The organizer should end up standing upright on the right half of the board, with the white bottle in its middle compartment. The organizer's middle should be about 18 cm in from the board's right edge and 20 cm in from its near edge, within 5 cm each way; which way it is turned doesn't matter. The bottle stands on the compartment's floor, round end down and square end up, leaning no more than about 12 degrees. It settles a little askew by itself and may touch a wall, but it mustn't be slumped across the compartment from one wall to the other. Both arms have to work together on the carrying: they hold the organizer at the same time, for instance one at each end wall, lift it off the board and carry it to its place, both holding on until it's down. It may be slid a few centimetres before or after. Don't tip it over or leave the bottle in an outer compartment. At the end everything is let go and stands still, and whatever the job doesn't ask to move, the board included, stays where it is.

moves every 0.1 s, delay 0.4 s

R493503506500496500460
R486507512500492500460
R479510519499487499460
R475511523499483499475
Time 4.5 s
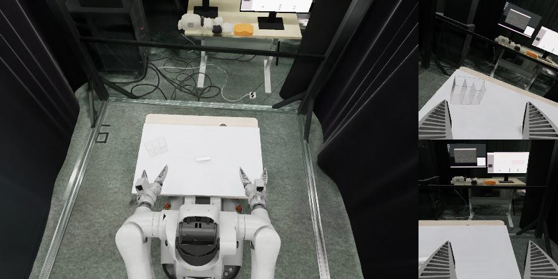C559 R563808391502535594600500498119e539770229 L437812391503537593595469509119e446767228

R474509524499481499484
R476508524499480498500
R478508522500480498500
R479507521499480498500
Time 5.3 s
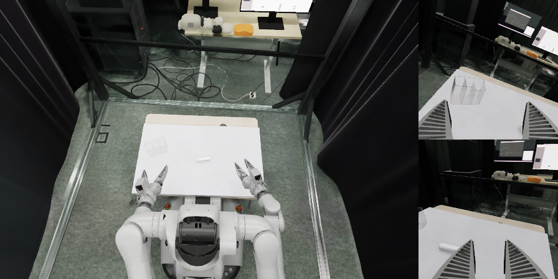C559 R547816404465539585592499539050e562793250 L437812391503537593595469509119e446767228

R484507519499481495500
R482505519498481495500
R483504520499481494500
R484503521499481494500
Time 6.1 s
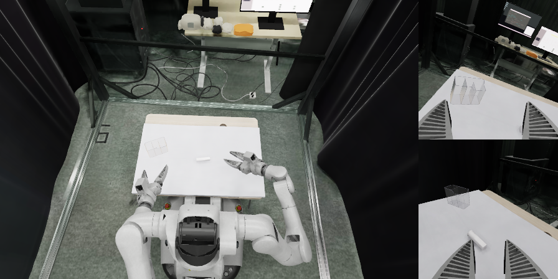C559 R531825416430550551557496582050e593798291 L437812391503537593595469509119e446767228

R487506525500483492500e500478562
R486507526500483492500e495476562
R488508526501484491500
R485510525501484491500
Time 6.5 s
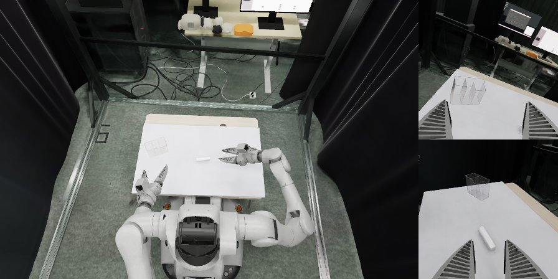C559 R524831421424558528533497594050e598793315 L437812391503537593595469509119e446767228

R487503516501490496500
R489503513501493497500e492485525
R491515505500492495500e492484524
R494510511501493496500
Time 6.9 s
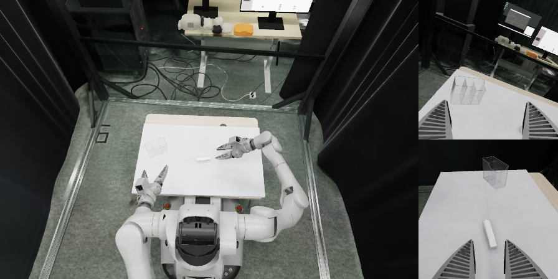C559 R518840427428569507508498600050e595786337 L437812391503537593595469509119e446767228

R493507510501494497500
R494506504500496498500
R495505502500497498500e500489511
R497508500500497498500e503487510
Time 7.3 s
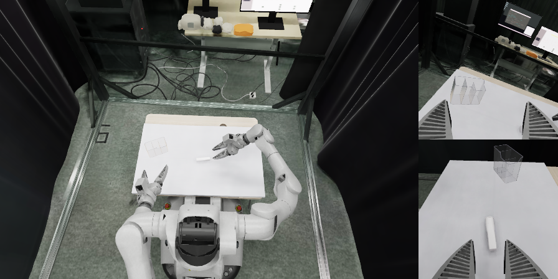C559 R514845430432573498496499600050e589782348 L437812391503537593595469509119e446767228

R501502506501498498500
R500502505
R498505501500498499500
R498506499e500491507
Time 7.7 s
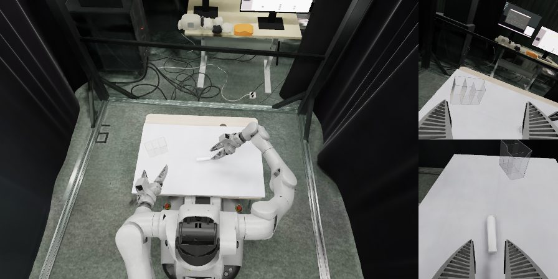C559 R511849430434575493489500599050e585780353 L437812391503537593595469509119e446767228

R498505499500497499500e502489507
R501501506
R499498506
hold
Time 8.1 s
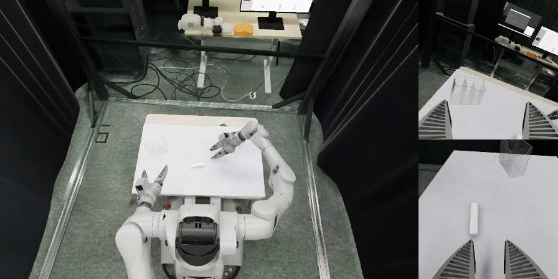C559 R511850432436576493488500599050e584778356 L437812391503537593595469509119e446767228

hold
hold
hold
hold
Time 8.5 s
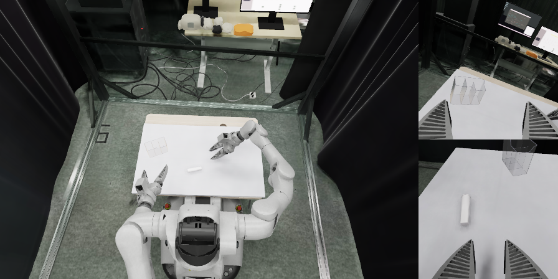C559 R510852432437577491485500599050e584775358 L437812391503537593595469509119e446767228

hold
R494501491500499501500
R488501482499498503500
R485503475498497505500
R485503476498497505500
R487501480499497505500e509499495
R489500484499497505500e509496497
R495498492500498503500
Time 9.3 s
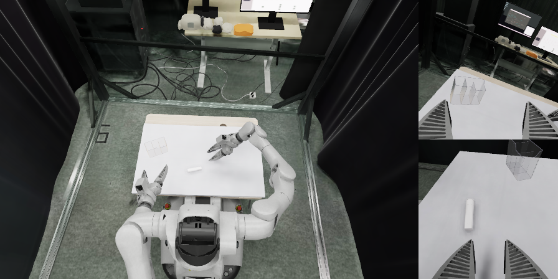C559 R507852429435575490484499599050e585776357 L437812391503537593595469509119e446767228

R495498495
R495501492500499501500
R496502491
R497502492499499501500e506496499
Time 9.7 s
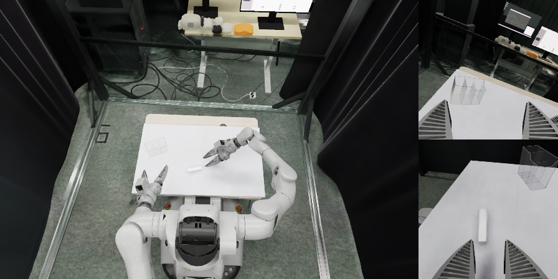C559 R501853420430570485479500598050e588777354 L437812391503537593595469509119e446767228

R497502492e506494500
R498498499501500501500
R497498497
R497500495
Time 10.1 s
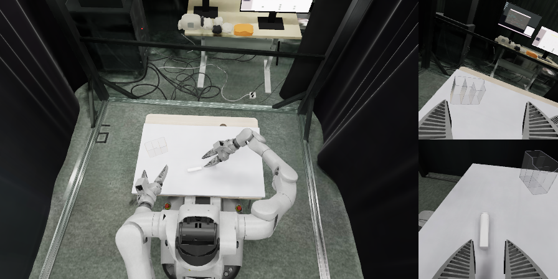C559 R499852418429569485478499598050e589777353 L437812391503537593595469509119e446767228

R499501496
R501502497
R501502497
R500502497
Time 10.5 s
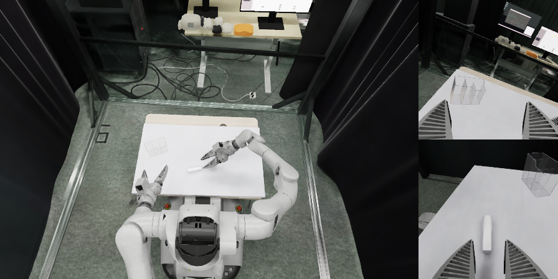C559 R498852416428568484477499597050e590776353 L437812391503537593595469509119e446767228

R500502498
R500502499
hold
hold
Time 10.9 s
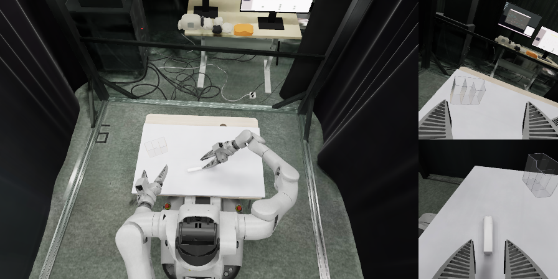C559 R498852415428568484477499597050e591776353 L437812391503537593595469509119e446767228

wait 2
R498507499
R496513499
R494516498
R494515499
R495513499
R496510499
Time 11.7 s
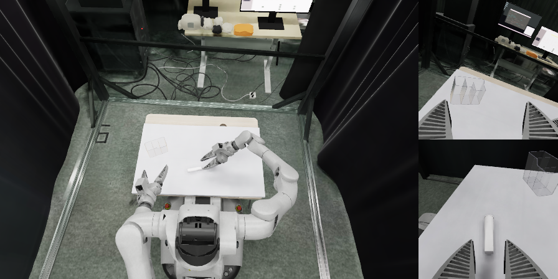C559 R497854415428568484478500598050e590776353 L437812391503537593595469509119e446767228

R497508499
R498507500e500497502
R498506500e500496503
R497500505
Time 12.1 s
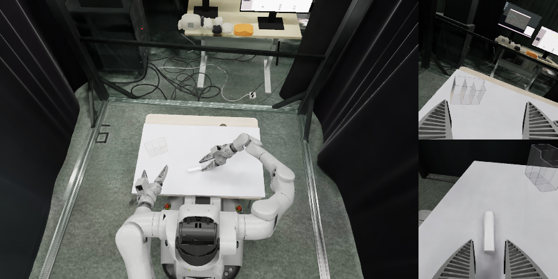C559 R495859415428568484478500598050e587779353 L437812391503537593595469509119e446767228

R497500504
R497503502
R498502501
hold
